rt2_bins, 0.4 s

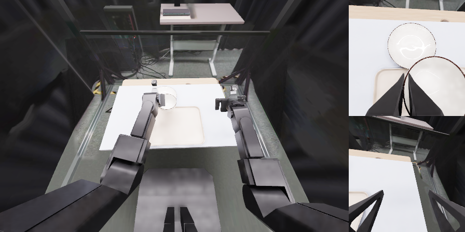R 617 -273 137, 87 -9 -49, -1 -98 17, 99. L 630 119 95, 55 -5 -83, 0 -100 7, 8. Base. Camera 219 27 630, 50 -1 -87, 0 -100 1

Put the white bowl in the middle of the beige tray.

0 128 128 128 128 128 128 2 65 114 121 130 126 131 255 128 128 128
